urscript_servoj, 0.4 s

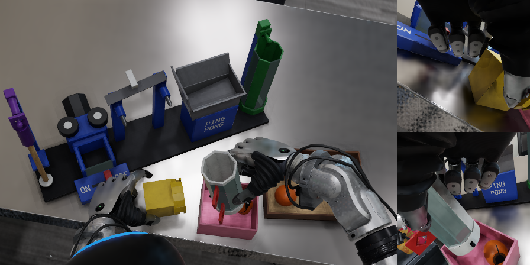R joints 6 -66 -21 -14 12 -17 41, 227 -195 141, -25 73 -63, -97 -22 13, 46, tips 8 -74 140, 8 -138 138, 15 -88 86, 26 -93 78, 38 -100 70. L joints -28 11 -34 -11 47 28 -19, 280 -79 31, -14 -76 -64, 98 -17 -1, 66, tips -3 64 132, -3 153 130, 11 95 81, 26 99 78, 41 103 69. Camera 2 12 865, 40 -24 -89, -34 -94 9
servoj([0.1050, -1.1572, -0.3633, -0.2445, 0.2057, -0.3047, 0.7157]) # right
rq_move(123) # right
set_thumb([0.008, -0.074, 0.140]) # right
set_index([0.008, -0.138, 0.138]) # right
set_middle([0.015, -0.088, 0.086]) # right
set_ring([0.026, -0.093, 0.078]) # right
set_little([0.038, -0.100, 0.070]) # right
servoj([-0.4877, 0.1973, -0.5949, -0.1965, 0.8226, 0.4906, -0.3233]) # left
rq_move(69) # left
set_thumb([-0.003, 0.064, 0.132]) # left
set_index([-0.003, 0.153, 0.130]) # left
set_middle([0.011, 0.095, 0.081]) # left
set_ring([0.026, 0.099, 0.078]) # left
set_little([0.041, 0.103, 0.069]) # left

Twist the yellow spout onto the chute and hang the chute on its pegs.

rq_move(255) # right
servoj([-0.4892, 0.1941, -0.6025, -0.1892, 0.8218, 0.4847, -0.3195]) # left
set_index([-0.003, 0.153, 0.131]) # left
